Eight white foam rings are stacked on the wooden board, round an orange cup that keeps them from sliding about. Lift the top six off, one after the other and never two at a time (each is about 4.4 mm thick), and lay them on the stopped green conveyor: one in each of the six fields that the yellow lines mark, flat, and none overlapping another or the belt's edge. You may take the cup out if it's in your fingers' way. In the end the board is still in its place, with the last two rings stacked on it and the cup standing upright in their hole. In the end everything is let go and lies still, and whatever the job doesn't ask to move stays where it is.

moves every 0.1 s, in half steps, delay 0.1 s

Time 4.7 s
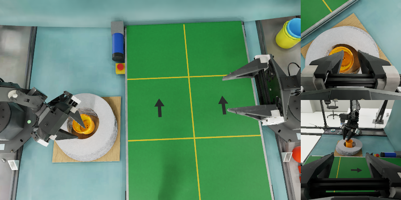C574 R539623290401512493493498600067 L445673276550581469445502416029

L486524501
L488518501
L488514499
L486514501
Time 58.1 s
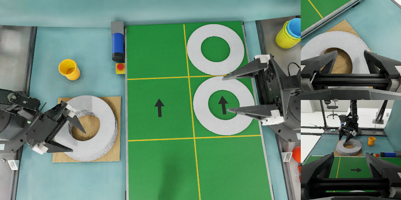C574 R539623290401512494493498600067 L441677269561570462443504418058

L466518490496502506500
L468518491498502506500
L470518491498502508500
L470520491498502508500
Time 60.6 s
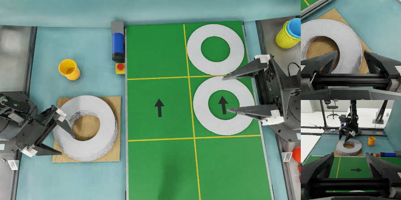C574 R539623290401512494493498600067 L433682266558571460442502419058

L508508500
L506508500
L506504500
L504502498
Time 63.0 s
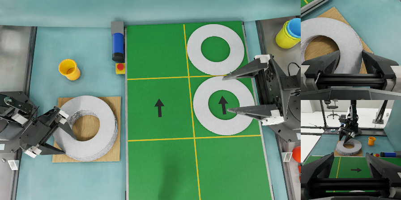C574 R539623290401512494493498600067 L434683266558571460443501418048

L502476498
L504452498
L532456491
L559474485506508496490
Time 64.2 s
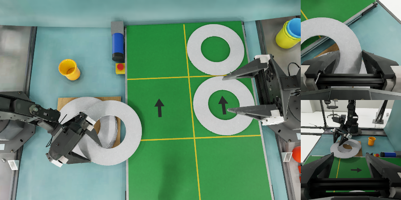C574 R539623290401512494493498600067 L460675259558571460442500418048

L557496481
L559494481
L567494479502502500490
L579492473
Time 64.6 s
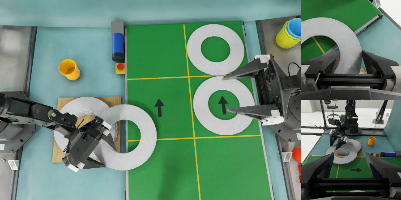C574 R539623290401512494493498600067 L471675256558571459442500418048

L559492479
L559492479502506496490
L567492477
L581490474
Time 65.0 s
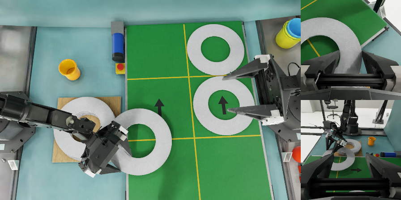C574 R539623290401512494493498600067 L482675253557571459441500419048

L559488479
L559486479
L569486477
L583484474500504496490
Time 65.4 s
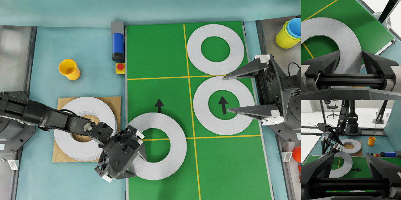C574 R539623290401512494493498600067 L493675249556571458441499419048

L561484479502504496490
L561482479502504496490
L571480473502504494490
L583480470500506494490
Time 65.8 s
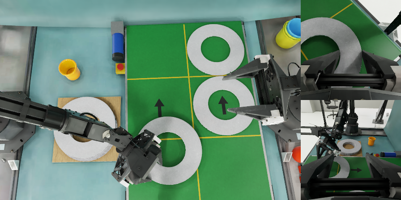C574 R539623290401512494493498600067 L504675246555572458440499420048

L561480477500504494490
L561478477500504494490
L571478475502504494490
L585474472502504494490
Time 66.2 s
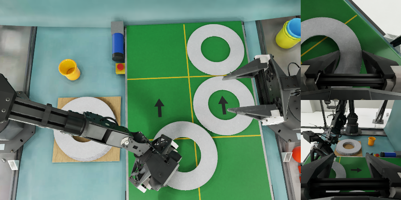C574 R539623290401512494493498600067 L515675243555572457439499421048

L563474477502504492490
L563472477500504492490
L573470473500502492490
L585466470500502492490
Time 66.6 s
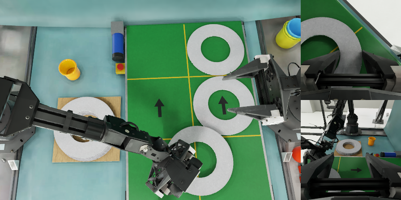C574 R539623290401512494493498600067 L526676240554572456438498422048

L563466477500502492490
L559464477500504492490
L561462479500502492490
L561462479500502490490
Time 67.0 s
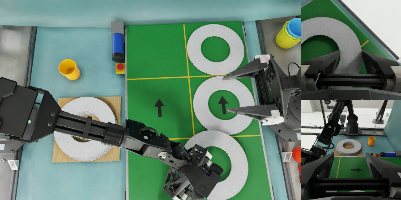C574 R539623290401512494493498600067 L536676237553573456437498422048

L551460478500502490490
L543460480498502490490
L533458483498502490490
L529456485498502490490
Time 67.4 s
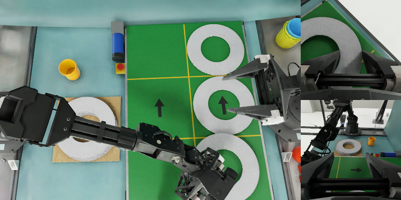C574 R539623290401512494493498600067 L543677235552573456436499423048

L527456485498500492490
L527458485498500492490
L527456487498500490490
L527456487498500490490
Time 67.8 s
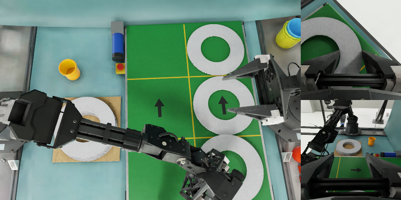C574 R539623290401512494493498600067 L545677234552573456436499423048

L527454487498500490490
L521454487498500490490
L515452489498500490490
L511454488498500490490
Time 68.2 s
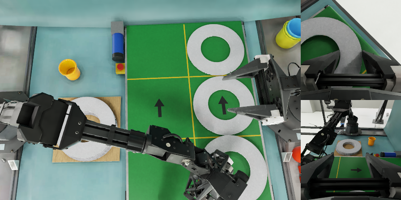C574 R539623290401512494493498600067 L547677234552573456436499423048

L511454488498500490490
L510454490498500490490
L510454490498500490490
L510456492498500492490
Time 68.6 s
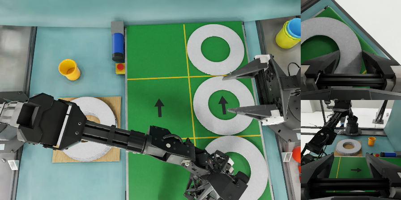C574 R539623290401512494493498600067 L548676233552573456436499423048

L508460494498500492490
L506466498498500494490
L504474498
L502484500
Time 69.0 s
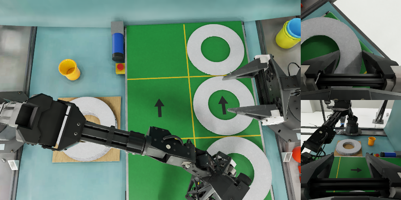C574 R539623290401512494493498600067 L549673232554571455436501423048

L500490498
L500494502
hold
hold
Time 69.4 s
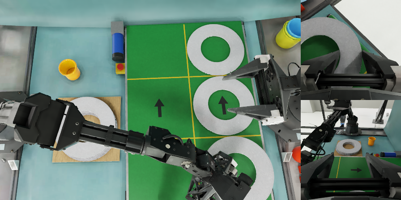C574 R539623290401512494493498600067 L549671232555571455436501423048

hold
hold
L500516502
L502530504
L500544504
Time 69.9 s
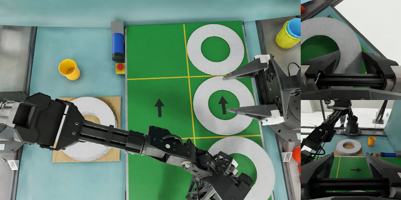C574 R539623290401512494493498600067 L549670232556569455436502423048

L496554504
L494564506502500506490
L494562506502500508490
L492566506502498508490
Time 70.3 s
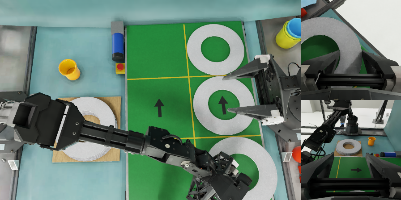C574 R539623290401512494493498600067 L550672232557568454436503423048

L492566506502500508490
L492570506502500508490
L492566506502500510490
L490566506502500510490
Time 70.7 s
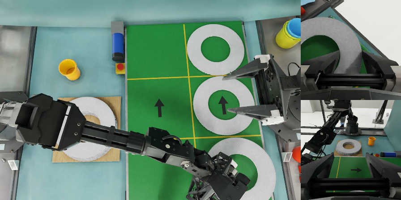C574 R539623290401512494493498600067 L550674232557568454436502423048

L490562506502500508490
L490558506502498508490
L490556508504498510490
L490554506504500510490
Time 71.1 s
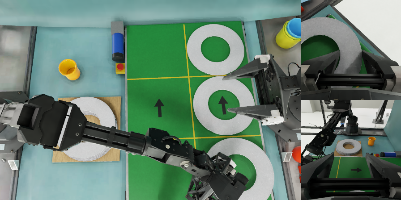C574 R539623290401512494493498600067 L550676232558568454436503423048

L492552506502500508490
L492550506502500508490
L494546506502498508490
L494538504502500506490
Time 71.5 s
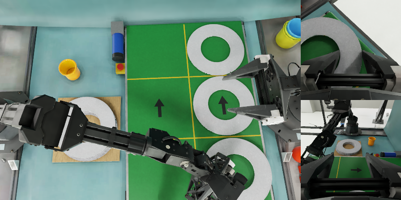C574 R539623290401512494493498600067 L549680232556569455436502423048

L496522504
L498510502
L498508502
L498506504
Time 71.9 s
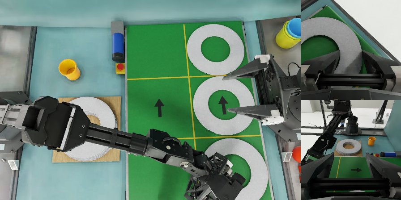C574 R539623290401512494493498600067 L549682232555570455436501423048

L498502502
hold
hold
hold
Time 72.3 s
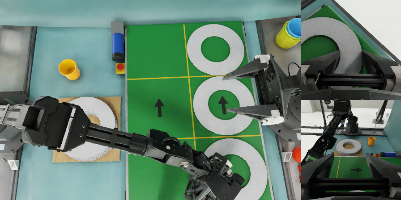C574 R539623290401512494493498600067 L549682232555570455435501424048

hold
L500498500500500502514
L500498500500500502511
L502498502500500500507
L504496502
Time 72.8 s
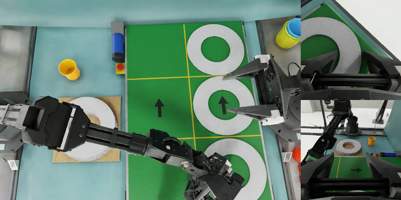C574 R539623290401512494493498600067 L548683232554571455436500423058

L504496502
L502496500
L502484500
L502470500
L502462500
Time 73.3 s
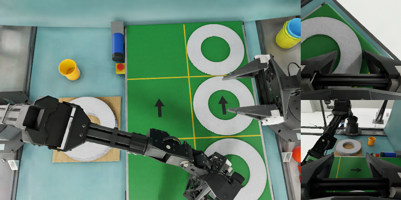C574 R539623290401512494493498600067 L548683233553571455436500423058

L504450498
L486444503
L467442511500498494500
L445448518498498494500
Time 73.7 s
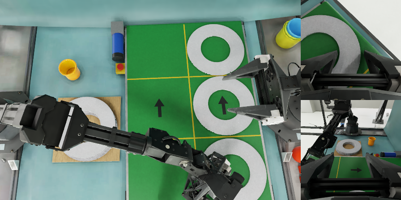C574 R539623290401512494493498600067 L545680233553572455436499423058

L429464521
L423474523
L423478525500496496500
L419480524
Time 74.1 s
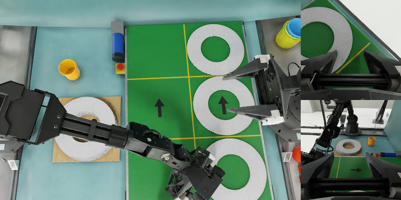C574 R539623290401512494493498600067 L533678237554572456436500423058

L417482524
L443484515
L445488516498496500500
L433492519
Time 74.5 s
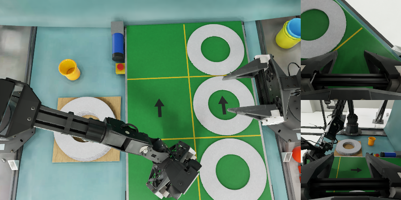C574 R539623290401512494493498600067 L522677240555571457438501422058

L419492522
L443492515
L443494517
L431498521498498502500
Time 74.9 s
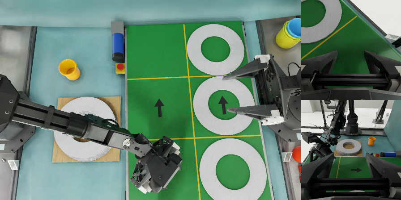C574 R539623290401512494493498600067 L512676244556571457438502422058

L417498522
L441498515
L437502515500496502500
L427504517
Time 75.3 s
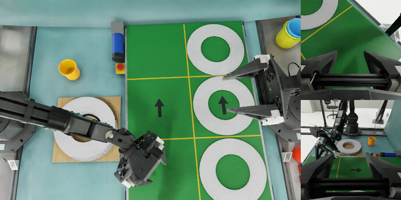C574 R539623290401512494493498600067 L501676247557571458439502421058

L413504520
L439506513
L439506515
L427508519
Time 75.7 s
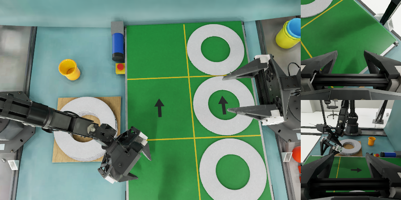C574 R539623290401512494493498600067 L490675250558571459440503420058

L413510522498498504500
L435510513
L435512513
L423512515
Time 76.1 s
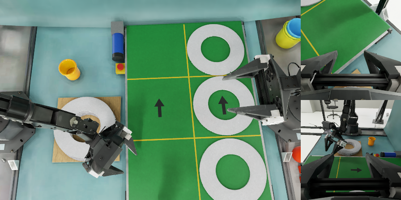C574 R539623290401512494493498600067 L480675254558570460441503419058

L411510520
L435512513
L435514513498500506500
L423516515500500506500
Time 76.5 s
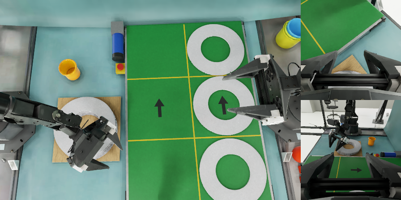C574 R539623290401512494493498600067 L469675257559570460442503419058

L409514518
L433514511
L431518511498502506500
L421520515498502506500
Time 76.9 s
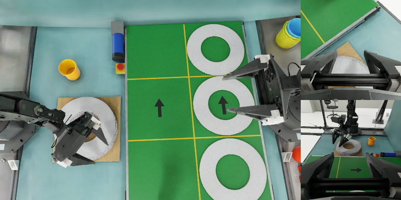C574 R539623290401512494493498600067 L459675260559570461442503418058

L409520518498500506500
L433518511500502506500
L438526507500504508500
L438532507498504508500
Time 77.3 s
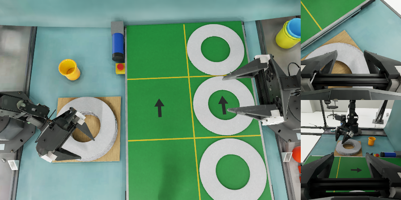C574 R539623290401512494493498600067 L448675264560570461443504418058

L438532507498502508500
L444530506498500508500
L452526502498502508500
L462524498498502508500
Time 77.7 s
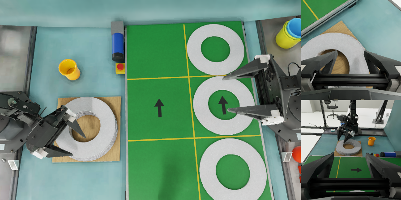C574 R539623290401512494493498600067 L441678266560570462443504418058

L466522498498502508500
L466522496498504508500
L466524498498504508500
L466524498498502508500
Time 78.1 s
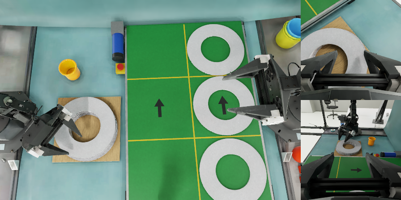C574 R539623290401512494493498600067 L439679267560570462443505418058

L466524496496502508500
L470522497496502508500
L476518495496502508500
L478518493498502510500
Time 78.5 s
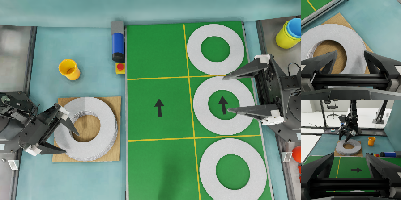C574 R539623290401512494493498600067 L437680268561570462443505418058

L478516489498504510500
L480518491498504508500
L480518489496504508500
L484514491496502508500
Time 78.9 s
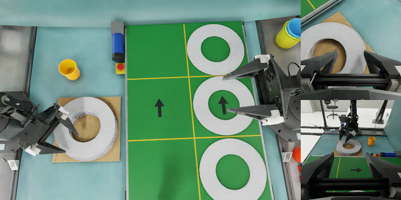C574 R539623290401512494493498600067 L435681268559571461442503418058

L490508496
L494504498
L496502498
hold
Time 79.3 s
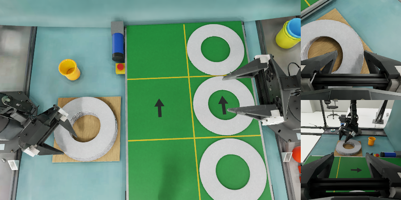C574 R539623290401512494493498600067 L434682267557572460442502419058

hold
hold
L500506496
L500510494
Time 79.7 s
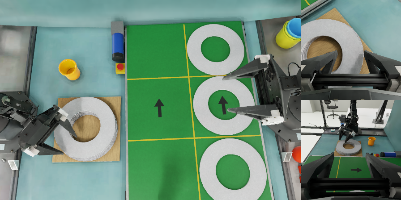C574 R539623290401512494493498600067 L434682267557572460442501418058

L500508494
L500508496
L500510496
L500510496
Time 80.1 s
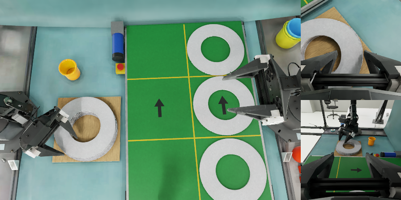C574 R539623290401512494493498600067 L434684266557572460442501418058

L500508498
hold
hold
hold
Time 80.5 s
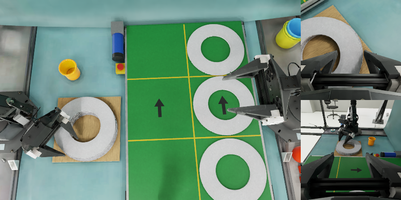C574 R539623290401512494493498600067 L434685266557572460442500418058

hold
hold
hold
hold
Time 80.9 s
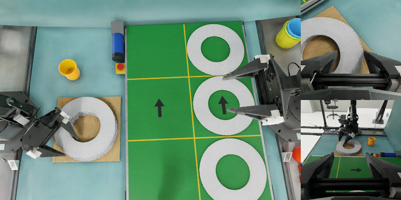C574 R539623290401512494493498600067 L434685266557572460442501419058

hold
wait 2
L500500500500500500481
L500500500500500500481
L500500500500500500489
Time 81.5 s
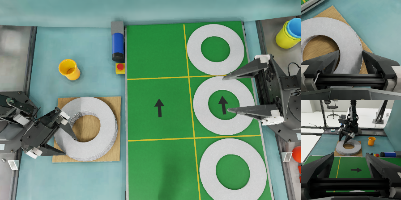C574 R539623290401512494493498600067 L434685266557572460442501419048

L500500500500500500491
L500500500500500500492
L500500500500500500492
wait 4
L502478498
L504458498
L533458485504508496490
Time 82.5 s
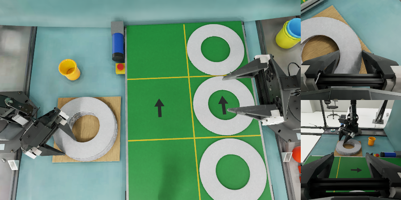C574 R539623290401512494493498600067 L433682265556572459444497417048

L563466473506516494490
L566476467504516496490
L572484465500512496490
L578488463500512496490
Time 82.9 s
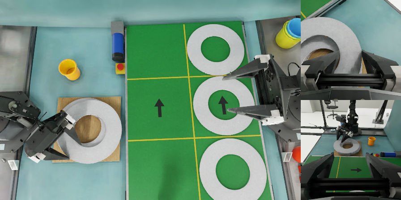C574 R539623290401512494493498600067 L442679261553573456437500423048

L584488462500512496490
L584486460500512496490
L586486458500512496490
L586486458500512496490
